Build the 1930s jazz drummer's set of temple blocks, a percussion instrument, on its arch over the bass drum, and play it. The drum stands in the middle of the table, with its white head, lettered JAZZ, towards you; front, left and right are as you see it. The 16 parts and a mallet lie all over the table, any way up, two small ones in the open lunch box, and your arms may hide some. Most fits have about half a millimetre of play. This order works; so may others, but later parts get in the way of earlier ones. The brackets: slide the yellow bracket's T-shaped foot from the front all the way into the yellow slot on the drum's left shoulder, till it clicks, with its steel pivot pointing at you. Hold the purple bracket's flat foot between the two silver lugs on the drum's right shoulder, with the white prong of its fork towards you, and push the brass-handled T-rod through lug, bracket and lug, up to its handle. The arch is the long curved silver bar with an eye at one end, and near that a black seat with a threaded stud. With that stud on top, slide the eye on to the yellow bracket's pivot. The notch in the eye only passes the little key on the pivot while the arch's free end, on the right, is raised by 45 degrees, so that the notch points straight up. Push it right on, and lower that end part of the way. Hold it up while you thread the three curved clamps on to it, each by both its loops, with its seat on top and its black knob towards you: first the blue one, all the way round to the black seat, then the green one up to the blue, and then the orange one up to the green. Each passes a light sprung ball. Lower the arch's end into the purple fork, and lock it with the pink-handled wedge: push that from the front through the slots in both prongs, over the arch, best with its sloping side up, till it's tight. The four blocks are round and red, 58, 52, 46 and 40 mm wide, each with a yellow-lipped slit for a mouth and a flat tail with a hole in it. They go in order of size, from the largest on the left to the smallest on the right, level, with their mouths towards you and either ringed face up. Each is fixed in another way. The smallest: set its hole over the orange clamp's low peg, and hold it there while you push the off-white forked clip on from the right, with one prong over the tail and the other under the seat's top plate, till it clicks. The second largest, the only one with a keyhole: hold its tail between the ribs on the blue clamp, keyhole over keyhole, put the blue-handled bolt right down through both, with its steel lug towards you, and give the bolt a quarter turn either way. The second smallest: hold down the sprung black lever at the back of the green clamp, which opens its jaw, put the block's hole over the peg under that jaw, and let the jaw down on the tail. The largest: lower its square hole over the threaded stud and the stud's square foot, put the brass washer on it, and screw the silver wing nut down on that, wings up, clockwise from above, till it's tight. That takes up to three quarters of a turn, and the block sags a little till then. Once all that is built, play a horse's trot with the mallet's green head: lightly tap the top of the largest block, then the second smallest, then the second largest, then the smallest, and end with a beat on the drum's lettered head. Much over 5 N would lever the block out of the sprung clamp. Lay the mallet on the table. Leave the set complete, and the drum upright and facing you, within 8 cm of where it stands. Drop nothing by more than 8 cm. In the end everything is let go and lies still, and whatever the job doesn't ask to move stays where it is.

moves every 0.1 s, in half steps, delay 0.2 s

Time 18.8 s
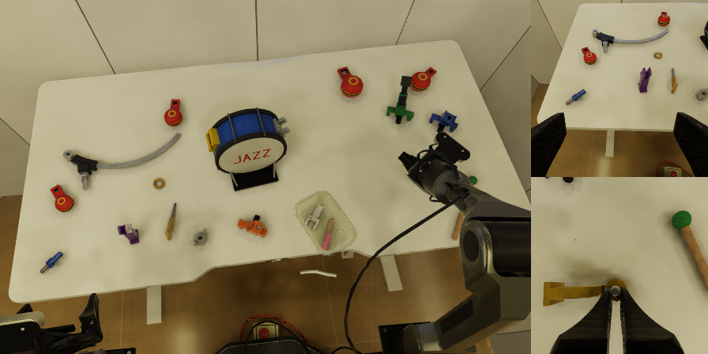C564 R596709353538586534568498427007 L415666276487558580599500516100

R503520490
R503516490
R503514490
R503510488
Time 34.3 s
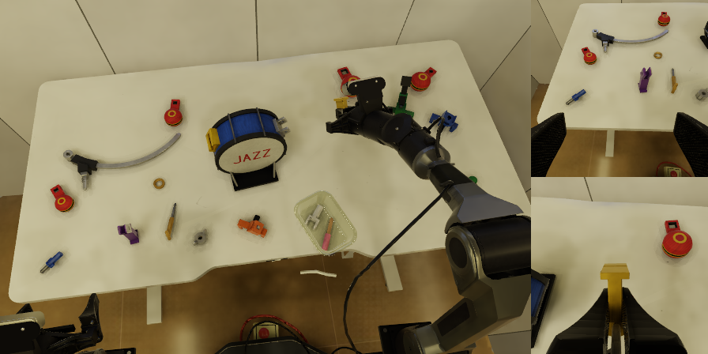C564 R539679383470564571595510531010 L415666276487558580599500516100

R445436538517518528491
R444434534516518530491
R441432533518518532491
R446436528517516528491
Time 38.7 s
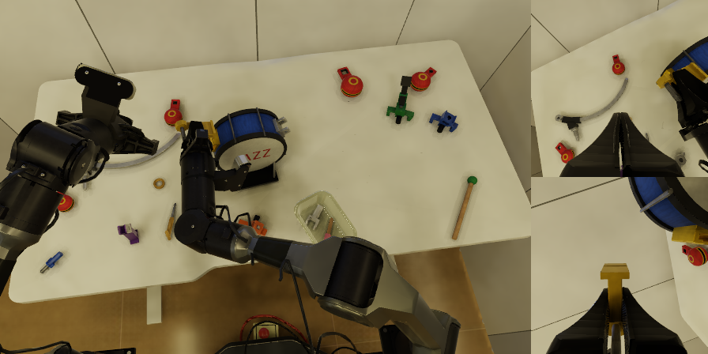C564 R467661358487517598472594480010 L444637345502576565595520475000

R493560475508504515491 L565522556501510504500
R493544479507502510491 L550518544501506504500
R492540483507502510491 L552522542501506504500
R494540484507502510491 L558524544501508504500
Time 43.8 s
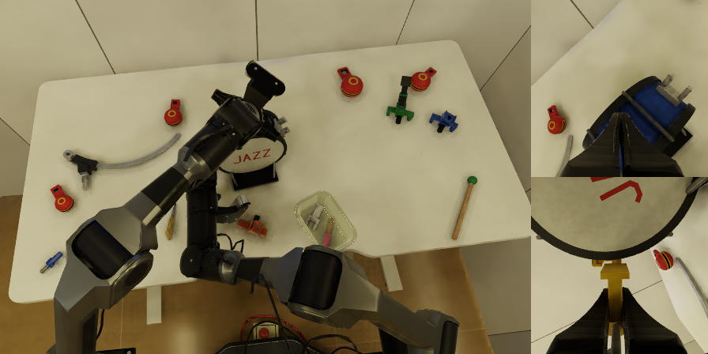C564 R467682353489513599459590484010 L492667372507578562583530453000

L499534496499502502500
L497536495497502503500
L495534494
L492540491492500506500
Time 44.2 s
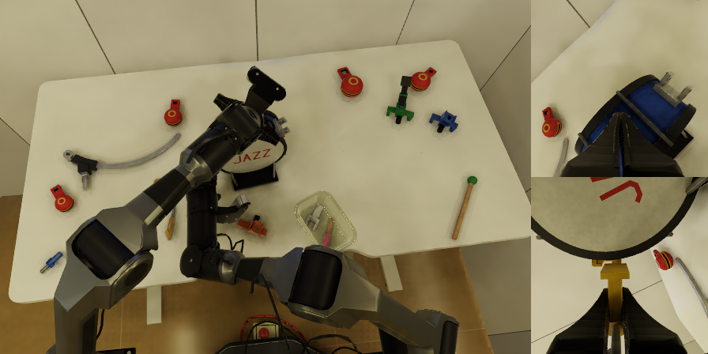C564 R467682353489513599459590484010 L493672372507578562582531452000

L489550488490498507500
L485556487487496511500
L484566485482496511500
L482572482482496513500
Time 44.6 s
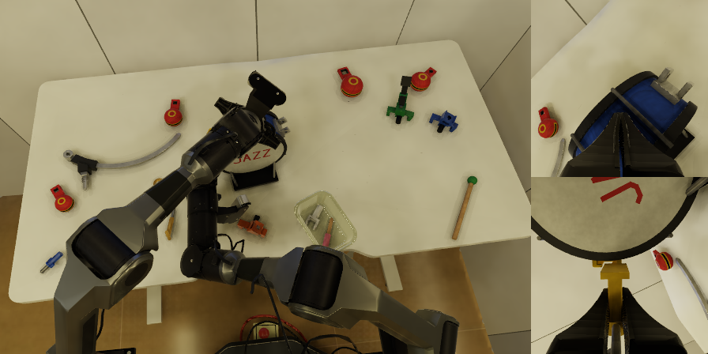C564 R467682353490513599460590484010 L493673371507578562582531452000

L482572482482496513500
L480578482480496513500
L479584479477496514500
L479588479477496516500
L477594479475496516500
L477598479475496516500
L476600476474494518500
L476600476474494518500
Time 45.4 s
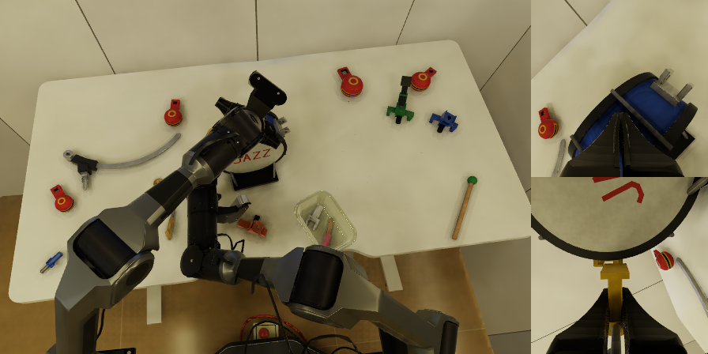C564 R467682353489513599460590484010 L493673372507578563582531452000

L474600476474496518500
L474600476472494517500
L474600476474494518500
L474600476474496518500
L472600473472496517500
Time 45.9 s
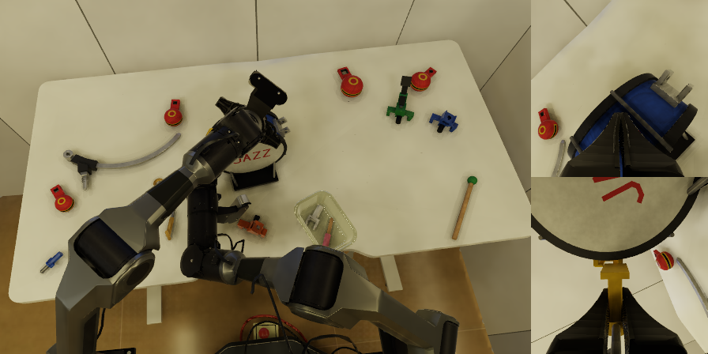C564 R467682353489513599460590484010 L493673372507578563582531452000

L472600473472496517500
L472600473474494518500
R503494511504498501491 L472600473472494517500
R507486521508498502491 L472600473472494517500
R505488520505498504491 L472600473474494518500
R502492513 L472600473474496518500
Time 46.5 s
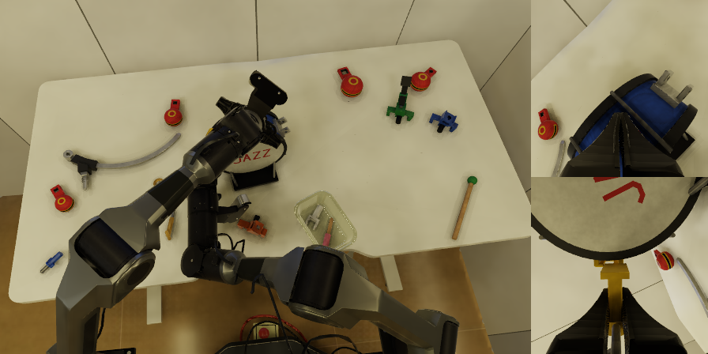C564 R467681354489512599460590485010 L493673372507578563582531452000

R501496504 L472600473472496517500
L472600473472494517500
L472600473474494518500
L472600473472494517500
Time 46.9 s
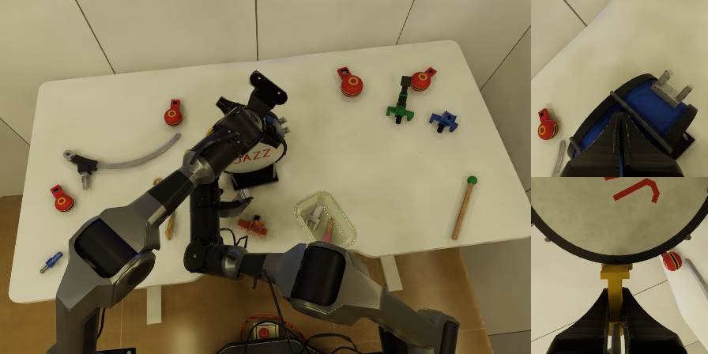C564 R468680356489510599460590486010 L493673372507578563582531452000

L472600473472494517500
L472600473474496518500
L472600473474496518500
L472600473472494517500
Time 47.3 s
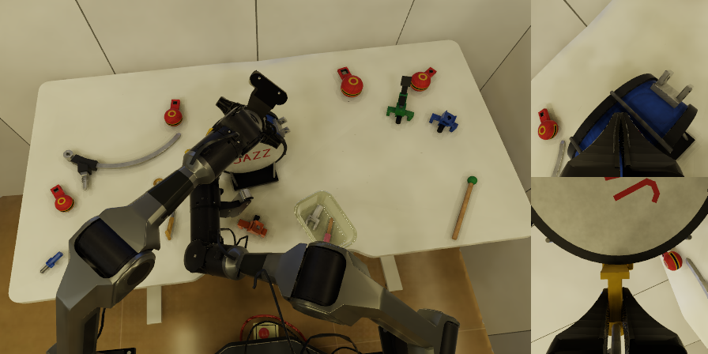C564 R468680356489510599459590486010 L493673372507578563582531452000

R498502501 L472600473472494517500
R498504501 L472600473474496518500
R498502501 L472600473474496518500
R498502499 L472600473472494517500
R498504499 L472600473472494517500
R498504499 L472600473474496518500
R498502499 L472600473474496518500
R498502499 L472600473472494517500
R498504499 L472600473472494517500
R498504501 L472600473474496518500
R498504499 L472600473474496518500
R496504499 L472600473472494517500
R498504501 L472600473472494517500
R498502499 L472600473474496518500
R498504499 L472600473474496518500
R494504505 L472600473472494517500
R493504510 L472600473472494517500
R492504512 L472600473474496518500
R493504510 L472600473474496518500
R492508506 L472600473472494517500
R491512504 L472600473472494517500
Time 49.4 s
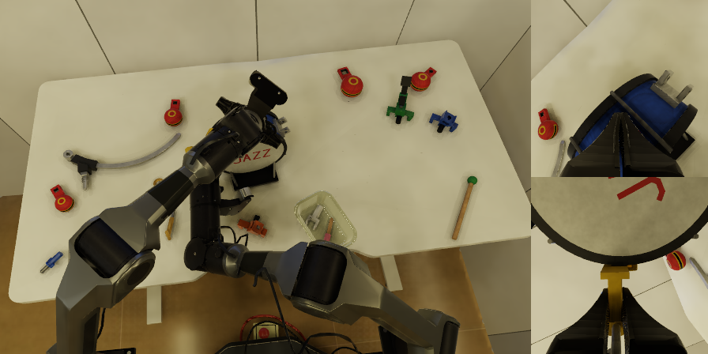C564 R468679357489509599457590487010 L493673372507578563582531452000

R491512504 L472600473474496518500
R491512504 L472600473474496518500
R491512502 L472600473472494517500
R491512502 L472600473472494517500
R491510502 L472600473474496518500
R491510502 L472600473474496518500
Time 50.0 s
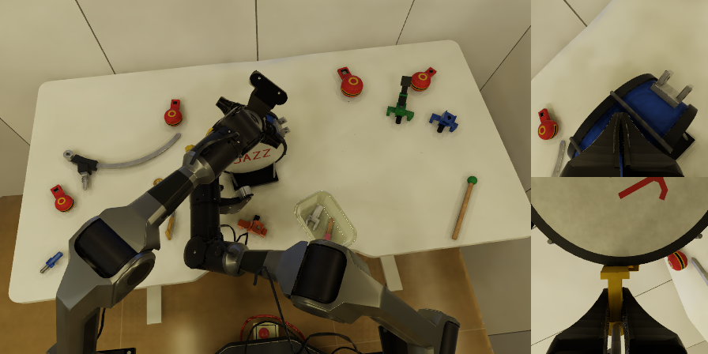C564 R468679357489509599457590487010 L493673372507578563582531452000

R494510500 L472600473472494517500
R494510500 L472600473472494517500
R492510500 L472600473474496518500
R494510500 L472600473474496518500
R494510500 L472600473472494517500
R494510500 L472600473472494517500
R494508500 L472600473474496518500
R494510500 L472600473474496518500
R494508500 L472600473472494517500
R494506498 L472600473472494517500
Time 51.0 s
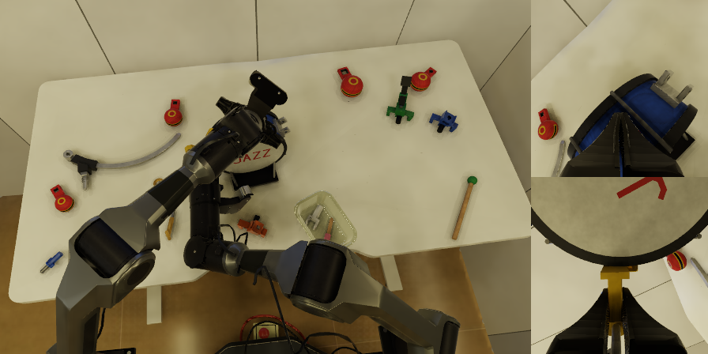C564 R468679358489510599458590487010 L493673372507578563582531452000

R494506498 L472600473474496518500
R494506498 L472600473474496518500
R494506498 L472600473472494517500
R494506498 L472600473472494517500
R496506499 L472600473474496518500
R496504499 L472600473474496518500
L472600473472494517500
L472600473472494517500
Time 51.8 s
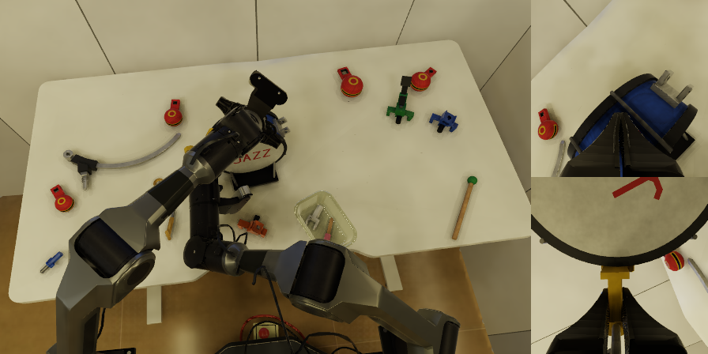C564 R467680358488510599458590486010 L493673372507578563582531452000

L472600473474496518500
R497500503 L472600473474496518500
R498500508 L472600473472494517500
R497500512 L472600473472494517500
R498500514 L472600473474494518500
R499500512 L472600473474496518500
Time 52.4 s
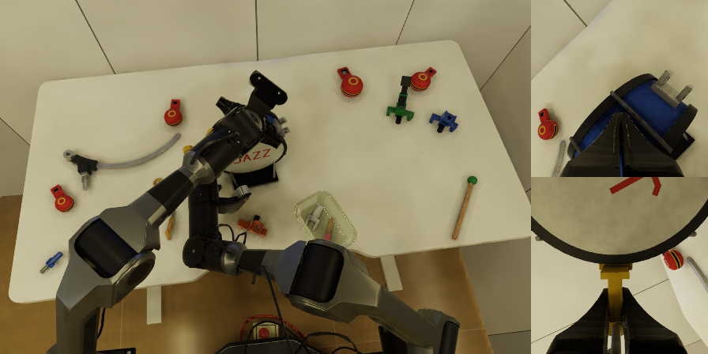C564 R466680358488510599458590486010 L493673372507578563582531452000

R500500506 L472600473472494517500
L472600473472494517500
L472600473474496518500
L472600473474496518500
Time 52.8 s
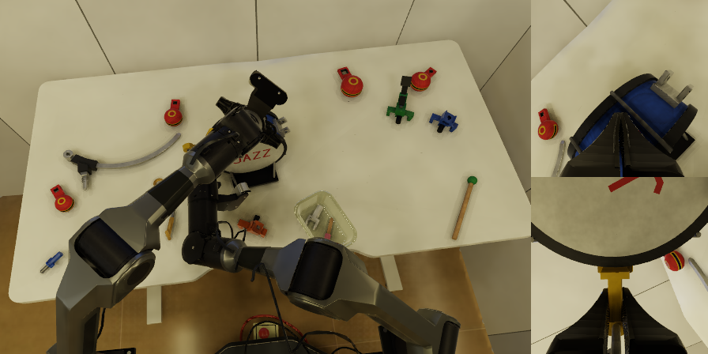C564 R466680359488510599458590486010 L493673372507578563582531452000

L472600473472494517500
L472600473472494517500
L472600473474496518500
R500500508 L472600473474496518500
R498498514 L472600473472494517500
R495498517 L472600473472494517500
R495500517 L472600473474496518500
R495500517 L472600473474496518500
R495500517 L472600473472494517500
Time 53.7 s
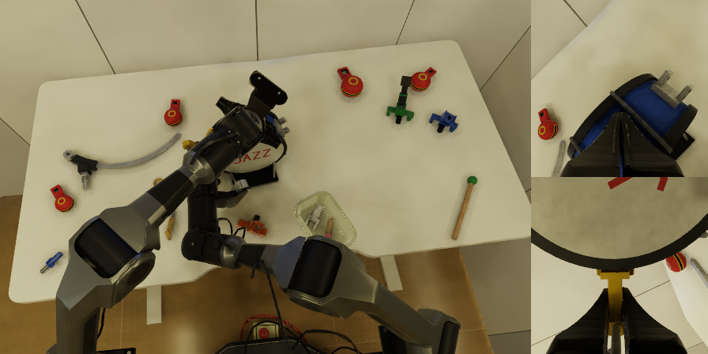C564 R466680362488510599458590486010 L493673372507578563582531452000

R495500517 L472600473472494517500
R495500517 L472600473474496518500
R493500517 L472600473474496518500
R495500517 L472600473472494517500
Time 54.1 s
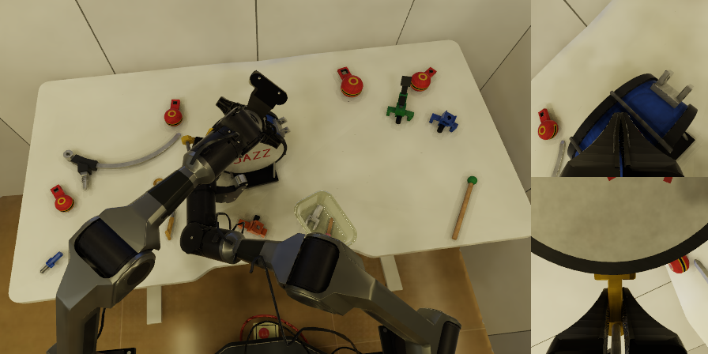C564 R465680364488510599458590486010 L493673372507578563582531452000

R499498518 L472600473472494517500
R501496517 L472600473474496518500
R506494516 L472600473474496518500
R505494512 L472600473472494517500
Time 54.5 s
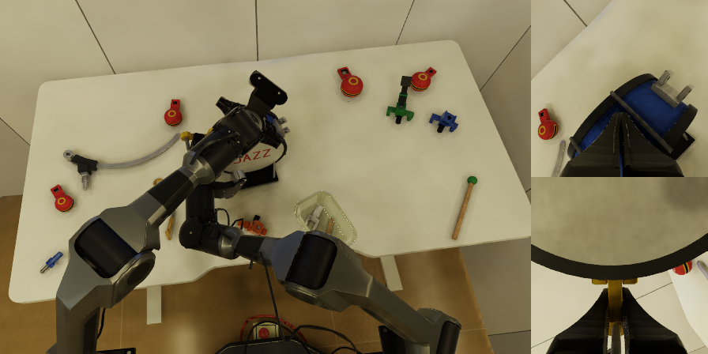C564 R464680367488511599458590485010 L493673372507578563582531452000

R505496510 L472600473472494517500
R505496510 L472600473472494517500
R505496510 L472600473472496517500
R505496510 L472600473474494518500
R505496510 L472600473474494518500
R506496508 L472600473472494517500
R504496507 L472600473472494517500
R504496507 L472600473472494517500
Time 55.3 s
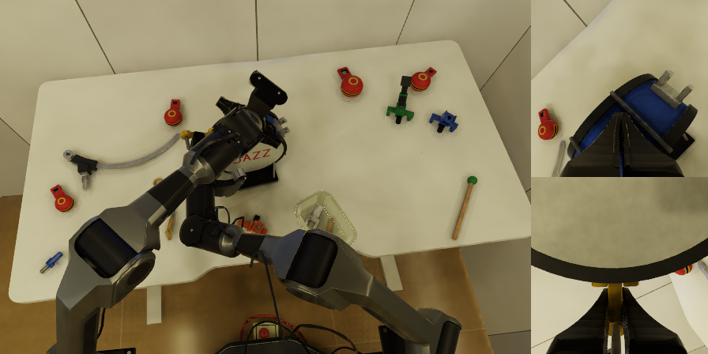C564 R464680367488511599459590485010 L493673372507578563582531452000

R507496506 L472600473472494517500
R505496506 L472600473472496517500
R507496506 L472600473472494517500
R507496506 L472600473472494517500
R507496506 L472600473472494517500
R507496506 L472600473472494517500
R507496506 L472600473472494517500
R505496506 L472600473472496517500
R505496506 L472600473472494517500
R501498502 L472600473472494517500
R500502500500500500491 L472600473472494517500
R500500500500500500516 L472600473472494517500
R500500500500500500516 L472600473472494517500
R501500498500500500512 L472600473472494517500
R491502489 L472600473472494517500
R485502481 L472600473472494517500
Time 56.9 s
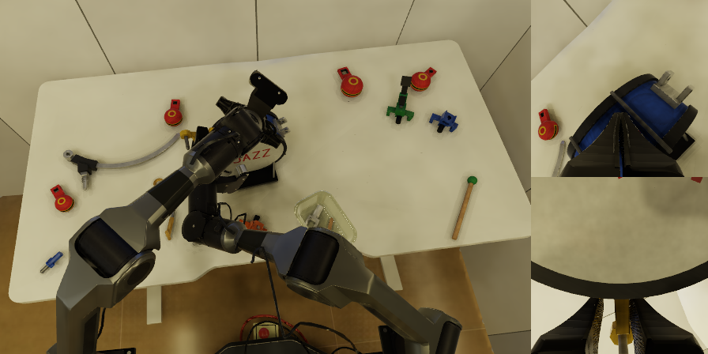C564 R466680370489511599459590486024 L493673372507577563582531452000

R483502479 L472600473472496517500
R483502480 L472600473472496517500
R483502480 L472600473472494517500
R483502479 L472600473472494517500
R483504479 L472600473472494517500
R483504479 L472600473472494517500
R483504479 L472600473472494517500
R483504479 L472600473472494517500
R483504479 L472600473472494517500
R486502483 L472600473472494517500
R489502487 L472600473472494517500
R496502493 L472600473472494517500
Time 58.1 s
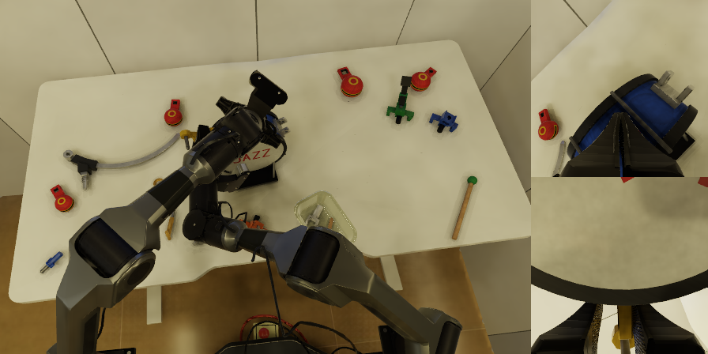C564 R465680369488511599459590486024 L493673372507577563582531452000

R499502496 L472600473472494517500
R499502496 L472600473472494517500
R499502496 L472600473472494517500
R499502496 L472600473472494517500
L472600473472494517500
L472600473472494517500
L472600473472494517500
L472600473472494517500
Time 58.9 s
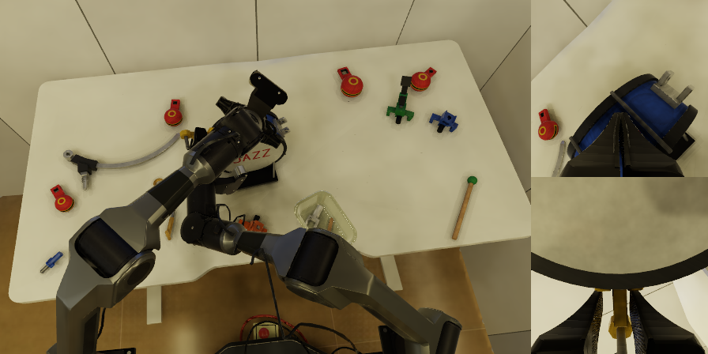C564 R464680368487511599459590485024 L493673372507577563582531452000

L472600473472494517500
L472600473472494517500
R503500488 L474586474475496516500
R505500476 L476574474477496514500
R508500452 L481550478480496513500
R508496436 L485524481483496510500
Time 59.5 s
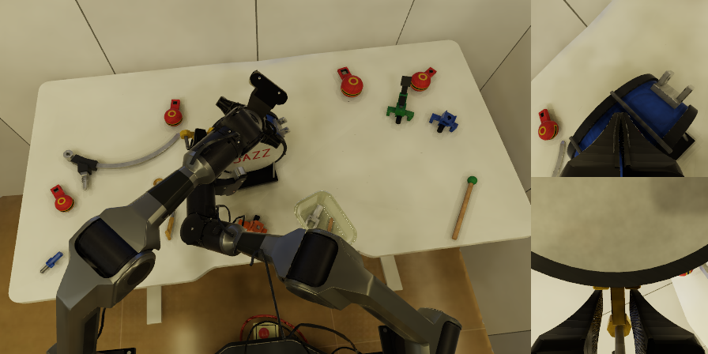C564 R465681367488511599460590485024 L493673372507577563582531452000

R510490430502496499530 L488502484487498509500
R509488432506490495530 L493480488492498506500
R510484443510482486516 L500456494498500501500
R509480448516474480500 L507438498503502497500
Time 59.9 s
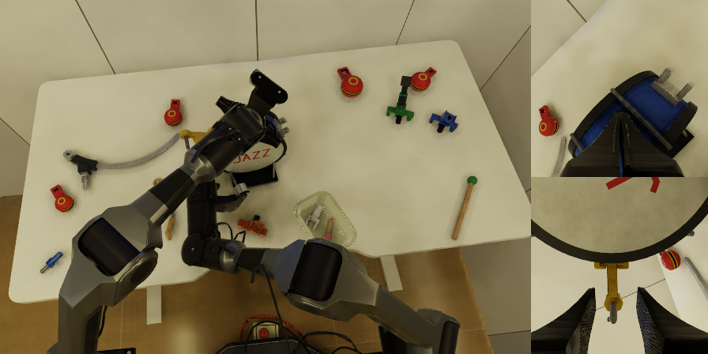C564 R466681355486511598462591484052 L493673371504580560582532452000

R506478452522468475500 L505442497503502497500
R504476451522466473500 L503456497502502499500
R504476451522464473500 L500478494
R502476449522464473500 L498496491
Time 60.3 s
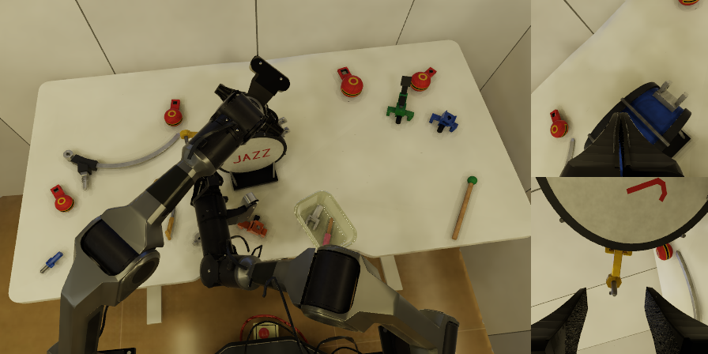C564 R467679347471506596478597488054 L494662373507577563582532453000

R502476449522464473500 L498506491
R502478449522464473500 L498508493
R493476452524464474500 L496506493
R484476456526464474500 L496506493
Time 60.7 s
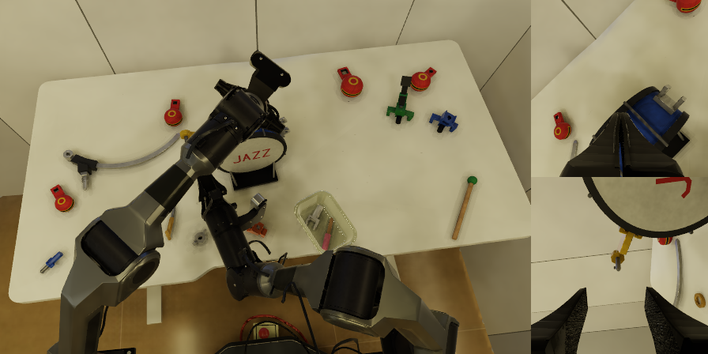C564 R468676339453502588496600495054 L495661372507577564582532453000

R461474468528466475500 L496506493
R446476476529466477500 L496506493
R437478480531466478500 L496508493
R433478481533466480500 L496506493
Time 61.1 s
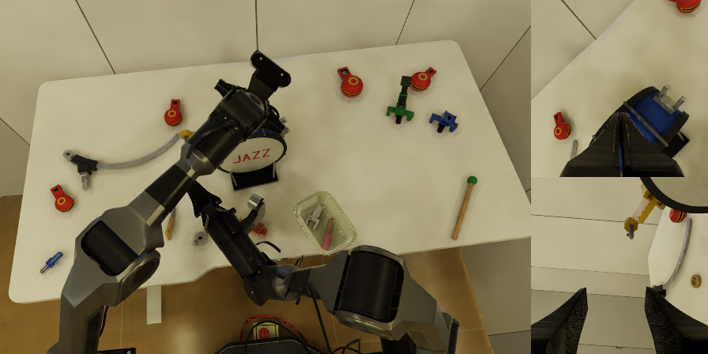C564 R462672332436498577509599510054 L495661372507577564582532453000

R433486481535468479500 L496506493
R435496479536468477500 L496506493
R442502479536470475500 L496506493
R445502480536472477500 L496506493
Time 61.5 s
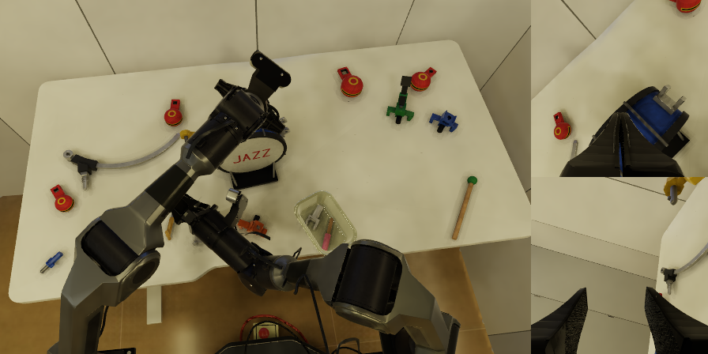C564 R451668327422492562515594531054 L495661372507577564582532453000

R450504479538472478500 L497506495
R454506480538474478500 L499504496
R457512481540474478500
R461514483540476478500
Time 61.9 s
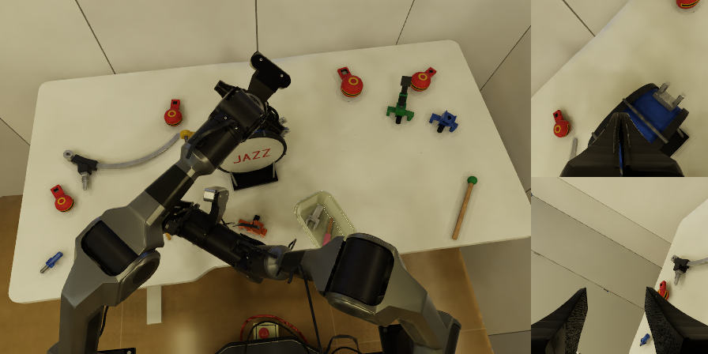C564 R442668323411491546518584552054 L494661372507578563582532452000

R465518484540476476500
R469520485542478477500
R473522486542478479500
R477526487542480479500
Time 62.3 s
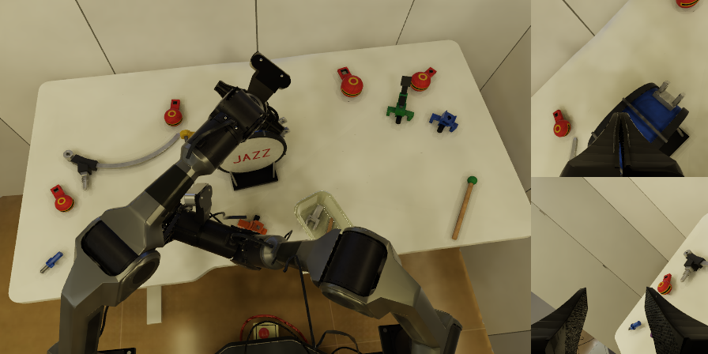C564 R436669318405493530517568571054 L494661372506578563582532452000

R480528490543480479500
R481530493543480479500
R485532496543480479500
R488534499543482479500
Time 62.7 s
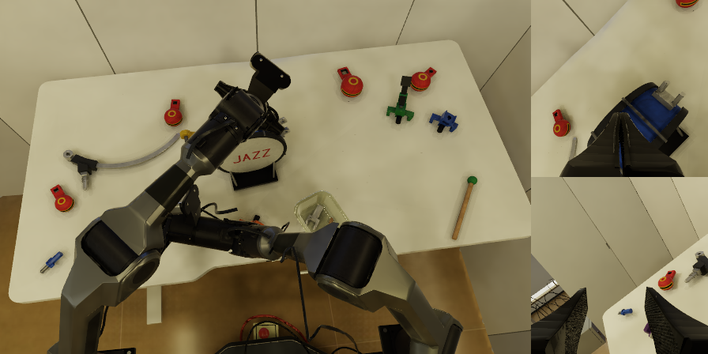C564 R432673314401497515512548587054 L494661372507578562582532452000

R493538502545482480500
R494540505545484482500
R498542508545484482500
R499544510545484482500
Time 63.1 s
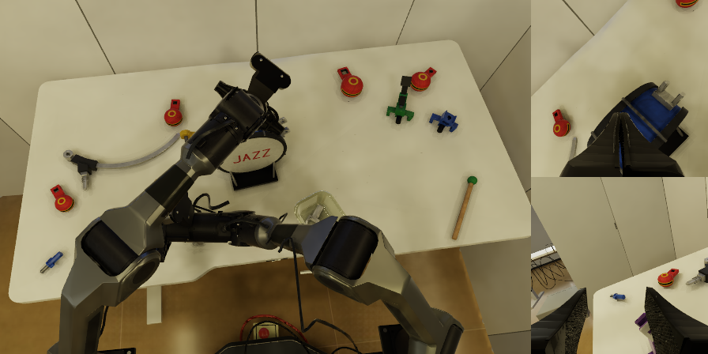C564 R431678312400505503504524597054 L494661372507578562582532452000

R502544515545484482500
R503546518545484482500
R506546523545486482500
R508546523545486482500
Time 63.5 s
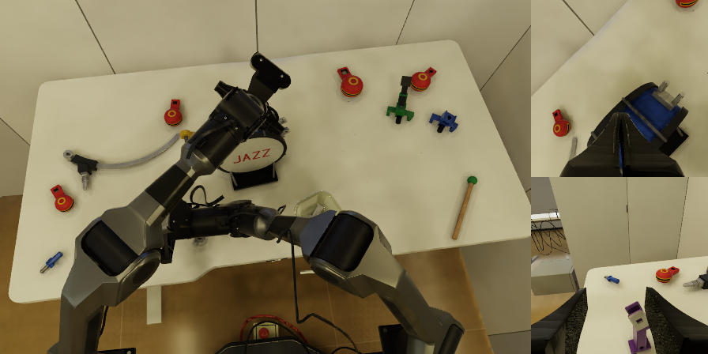C564 R431684311401514494493500600054 L494661372507578562582532452000

R506534523531492486500
R508530523526494489500
R508528523524496490500
R507526525521496492500
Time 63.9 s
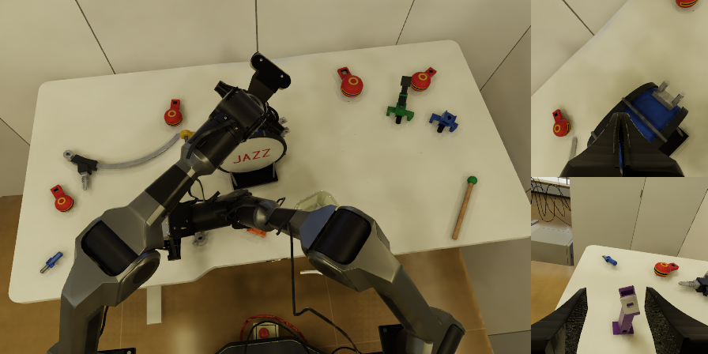C564 R432690313403522489484481597054 L494661372507578562582532452000

R505524524521496492500
R504520522514498494500
R506520523514500494500
R505520524514500494500
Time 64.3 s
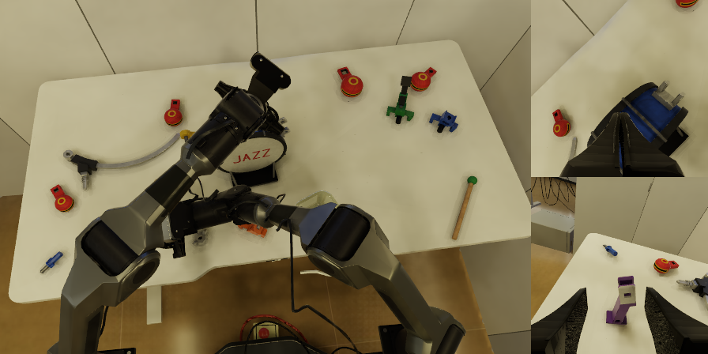C564 R433693314405527487479471593054 L494661372507578562582532452000

R505520524517500492500
R506516523510500495500
R505510520506502495500
R503508518
